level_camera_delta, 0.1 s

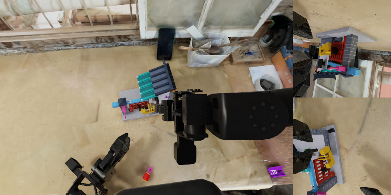R 63 547 203, -13 91 39, -99 -11 -8, 20. L -70 637 114, 55 10 83, -6 -98 16, 45. Camera 718, 0 91 40, 100 0 0

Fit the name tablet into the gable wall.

R552493477483514509499 L500500500500500500501
